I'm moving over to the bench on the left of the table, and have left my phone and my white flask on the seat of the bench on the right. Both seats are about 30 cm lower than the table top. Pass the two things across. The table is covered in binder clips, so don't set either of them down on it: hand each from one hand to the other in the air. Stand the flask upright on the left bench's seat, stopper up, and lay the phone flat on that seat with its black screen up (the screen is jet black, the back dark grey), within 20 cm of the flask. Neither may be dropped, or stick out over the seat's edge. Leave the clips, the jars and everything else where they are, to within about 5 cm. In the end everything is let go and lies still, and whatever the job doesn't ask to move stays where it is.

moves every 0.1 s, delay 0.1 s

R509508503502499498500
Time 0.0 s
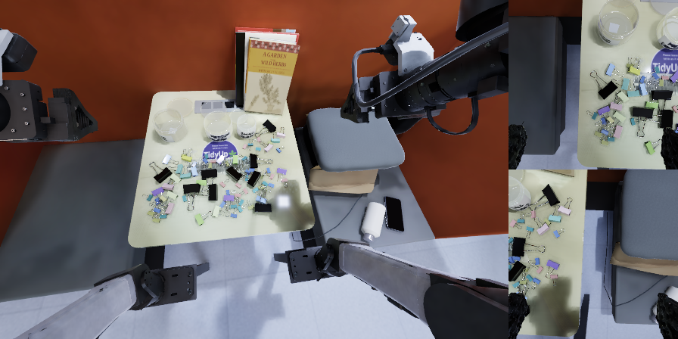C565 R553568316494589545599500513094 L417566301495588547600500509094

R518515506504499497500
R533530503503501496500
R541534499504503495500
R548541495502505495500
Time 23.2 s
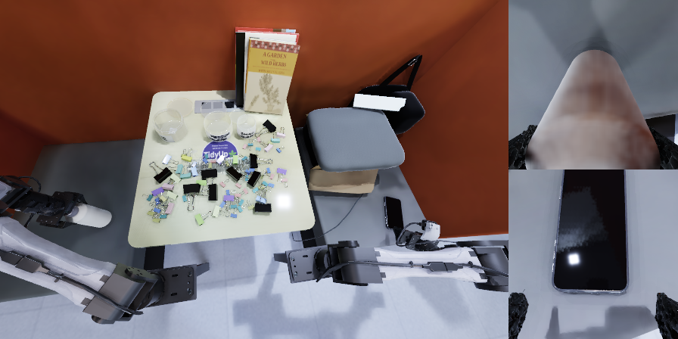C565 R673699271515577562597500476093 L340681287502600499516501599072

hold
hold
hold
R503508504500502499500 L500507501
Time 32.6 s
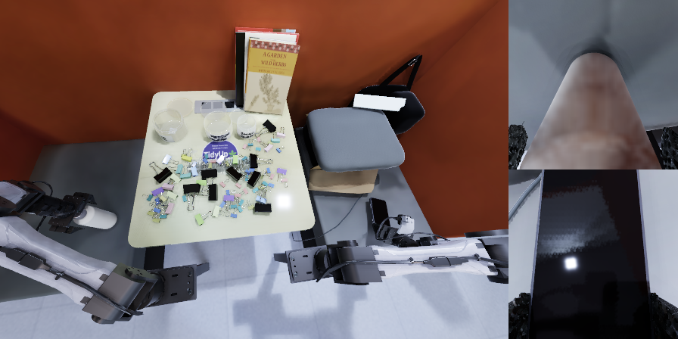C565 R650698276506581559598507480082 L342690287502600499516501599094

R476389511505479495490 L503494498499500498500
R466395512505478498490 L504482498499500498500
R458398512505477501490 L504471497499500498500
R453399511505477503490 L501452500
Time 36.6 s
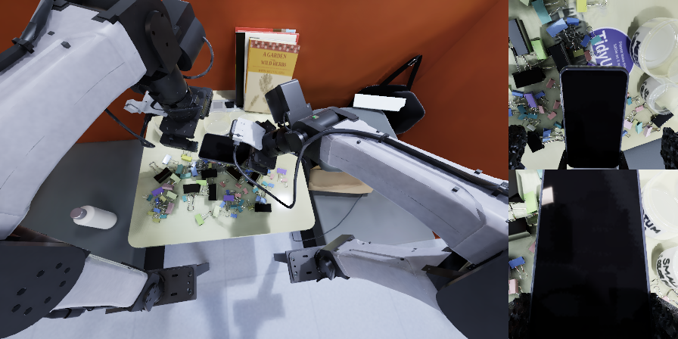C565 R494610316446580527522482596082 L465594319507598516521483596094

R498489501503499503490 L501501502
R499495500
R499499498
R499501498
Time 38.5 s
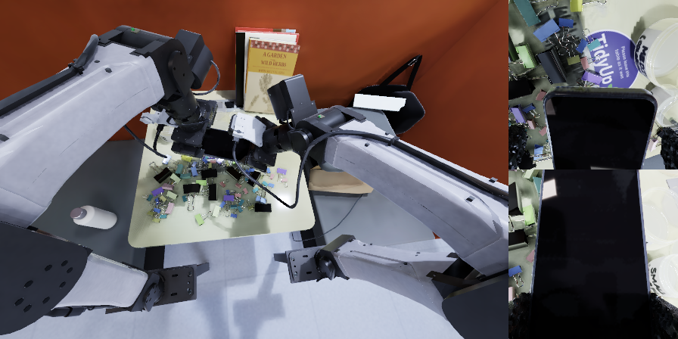C565 R493607317444578529522480596082 L466604321507598517522482596094

L503508508
L503506508
L503507507
L502509505500499499500
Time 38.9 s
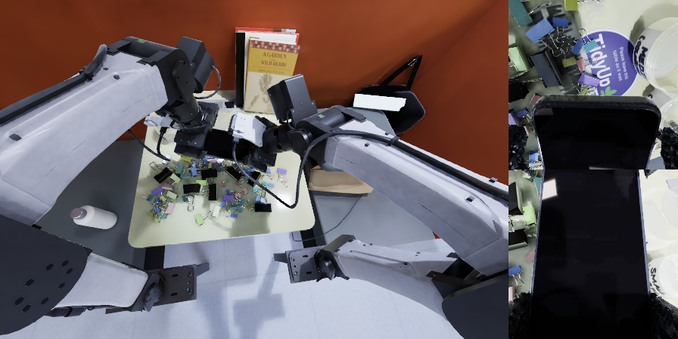C565 R493607317444578529522480596082 L466607322508598518522481596094

L502510503
L502508503
L502506503
L501502504
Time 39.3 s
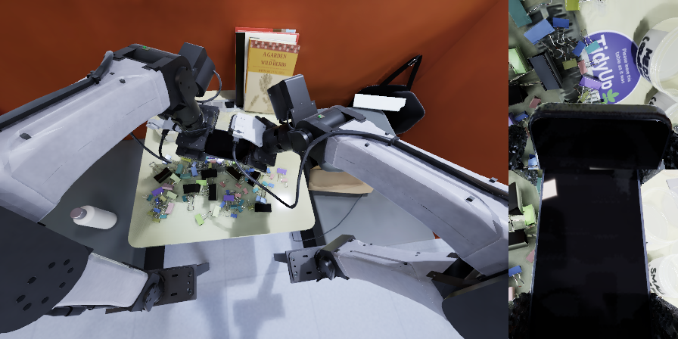C565 R493607317444578529521480596082 L466609322508598518521481596094

L501502504
L501502503
L502502502
L501501502
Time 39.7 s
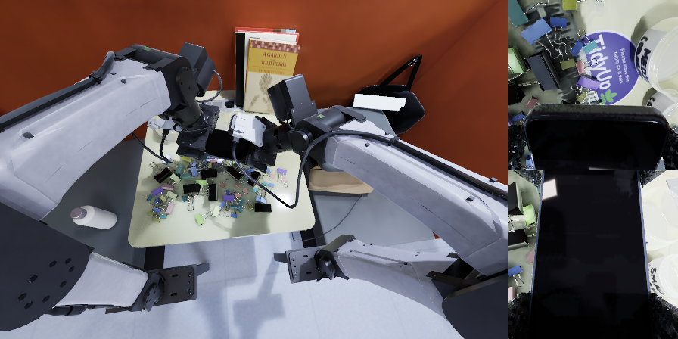C565 R493607317444578529521480596082 L467610323508598518521481596094

hold
hold
hold
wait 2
L501499500500501500460
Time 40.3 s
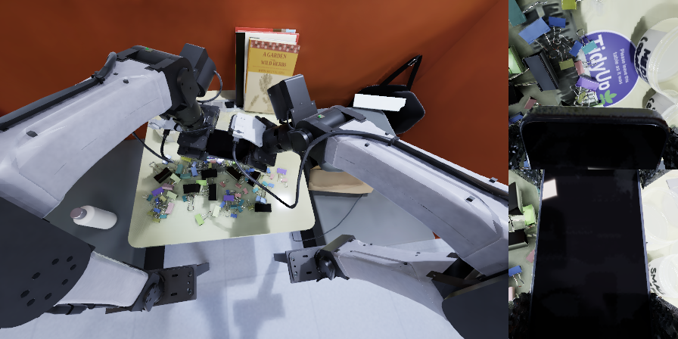C565 R493607317444578529521480596082 L467610323508598518521481596094

L501499500500501500460
L501499500500500500460
L501499500500500500460
L500499500500500500460
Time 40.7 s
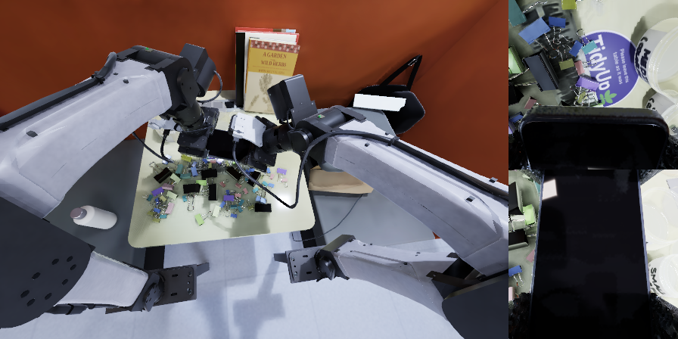C565 R493607317444578529521480596082 L467610323508598518521481596082

hold
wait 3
R500501499499501500514
R500501499499501500513
R500501500499501500512
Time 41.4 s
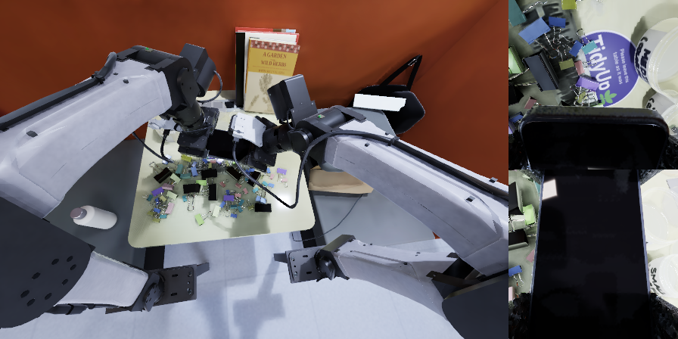C565 R493606317443577529521480596093 L467611323508598518521481596082

R501503500 L501497501
R501505501 L501496501
R501505501 L500496501
R503508496497500498500 L500496501
R504510492495499497500 L500496501
R510505485494498496500 L501496501501502499490
R516499479493496495500 L501496501501503499490
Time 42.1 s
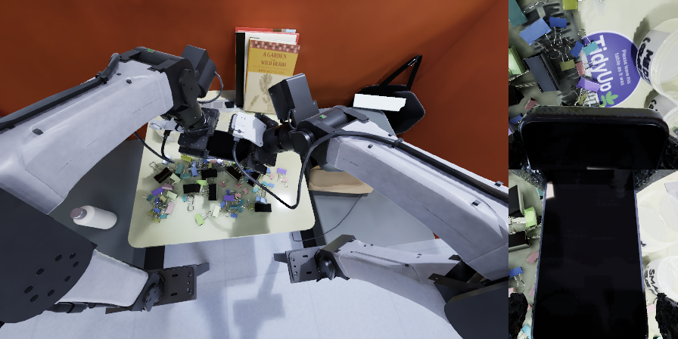C565 R493606316443577529521480596093 L467611323507598517521482596082

R524485476495494497500 L491496494501504500490
R531471476497492499500 L480496488501504500490
R542464483500493500500 L461497477500503500490
R548464492502494501500 L447496468499503501490
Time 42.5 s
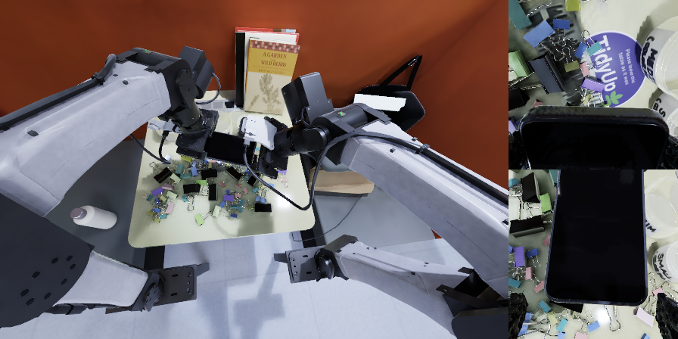C565 R500603312444579525519483597093 L464611321508598516523483596082

R550475497502496501500 L438496461499503500490
R547484498500497500500 L435497456498504500490
R536489498500498500500 L433500451497503499490
R529488501500499500500 L433501449495503499490
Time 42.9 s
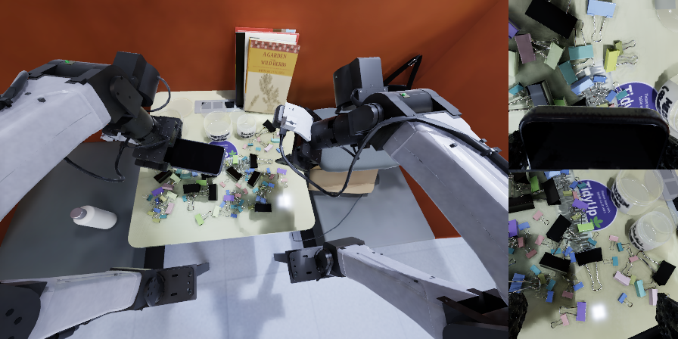C565 R517596314444578529523481595093 L441609312506598517519482596082

R515491499 L435503448495504499490
R506493497499497501500 L436504448495505499490
R499497495498496501500 L437506448495505499490
R499497496498497501500 L437506450495506499490
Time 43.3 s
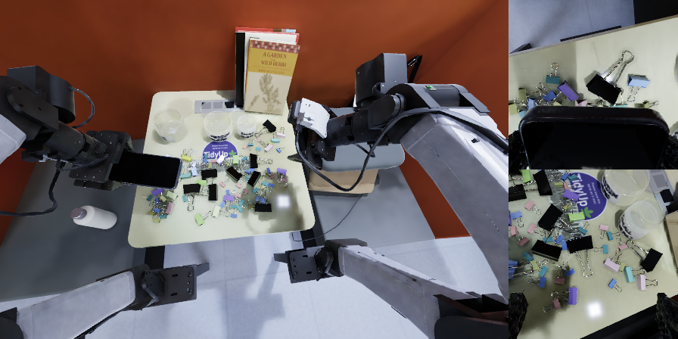C565 R523594315445577532524478595093 L415609300503599516512483598082

R500497497498498500500 L438510451495506499490
R500497497 L439513453495506498490
R500498499 L438518456495505498490
L436521459496504498490
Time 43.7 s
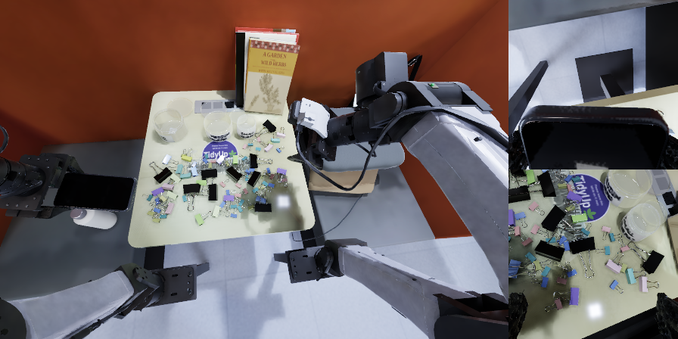C565 R522593314444577530523479595093 L389611285499599513507487599082

L434525462497502499490
L431528465498501501490
L430536467498500502490
L430542468498500504490
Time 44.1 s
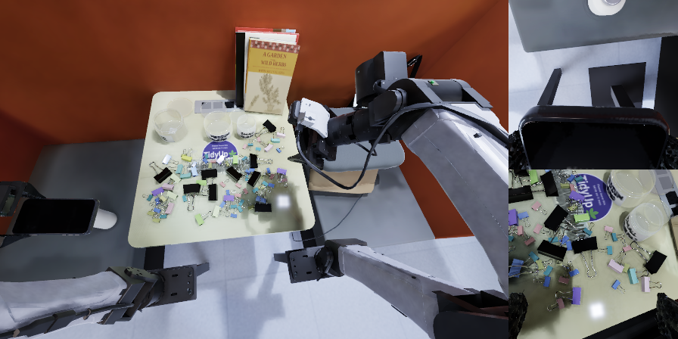C565 R523593314444578529522480596093 L367618272501600509501491600082

L434551469497499504490
L437557470497498505490
L445565473496498504490
L451571475496498504490
